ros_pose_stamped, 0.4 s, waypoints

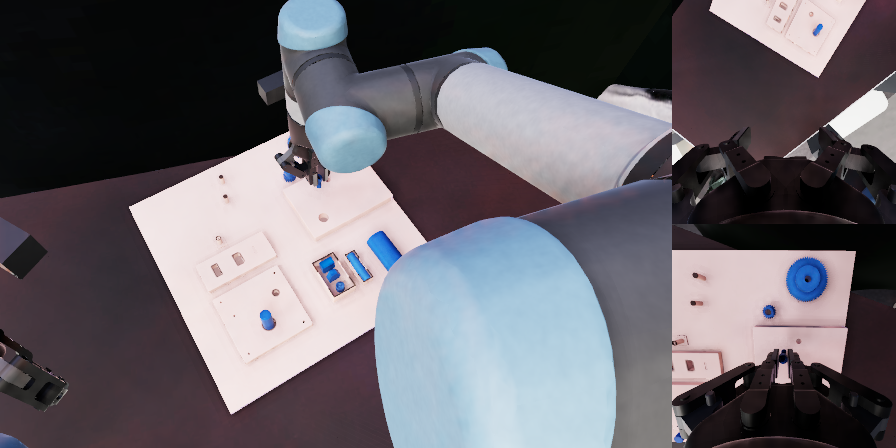R 613 -81 73, 0 1 -100, 32 -95 -1, 11. L 328 248 289, -3 0 -100, -68 -74 2, 85. Camera 154 2 753, 47 -11 -88, -23 -97 0
right_pose: {position: {x: 0.6130, y: -0.0805, z: 0.0733}, orientation: {x: -0.987, y: -0.162, z: -0.001, w: 0.004}}
right_gripper: {position: 0.0113}
left_pose: {position: {x: 0.3277, y: 0.2480, z: 0.2890}, orientation: {x: 0.932, y: -0.363, z: -0.014, w: 0.003}}
left_gripper: {position: 0.0849}

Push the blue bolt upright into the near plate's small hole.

right_pose: {position: {x: 0.4672, y: 0.0093, z: 0.0842}, orientation: {x: -0.987, y: -0.162, z: -0.001, w: 0.003}}
right_gripper: {position: 0.0000}
left_pose: {position: {x: 0.3276, y: 0.2481, z: 0.2889}, orientation: {x: 0.932, y: -0.363, z: -0.014, w: 0.003}}
